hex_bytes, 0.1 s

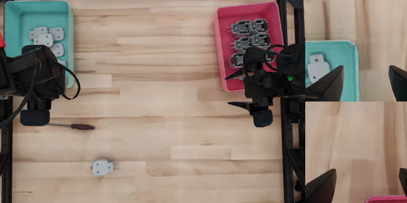R 216 567 50, -64 77 -6, -11 -2 99, 58. L -249 584 57, 13 99 1, 0 1 -100, 41. Camera 700, 2 100 4, 100 -2 0

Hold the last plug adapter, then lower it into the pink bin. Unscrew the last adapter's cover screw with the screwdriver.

8D57448BA7F587D8013E888B93B81B7F579C8348DF
